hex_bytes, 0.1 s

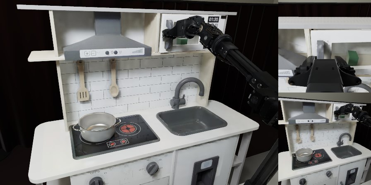R 107 63 669, -37 16 91, 93 0 38, 41. Camera 385, 1 37 93, 100 -3 0

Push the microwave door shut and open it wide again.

80F80E8247D57F280A371
